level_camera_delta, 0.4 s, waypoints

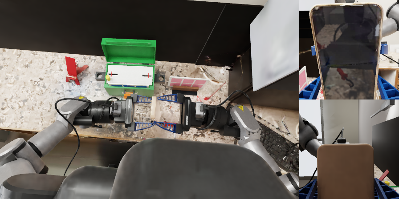R 29 667 138, -98 -19 8, 8 1 100, 77. L 14 709 139, 99 -14 -5, -5 -2 -100, 75. Camera 914, 0 97 26, 100 0 0

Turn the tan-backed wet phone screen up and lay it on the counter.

R500498500500500499518 L500499499500500500475
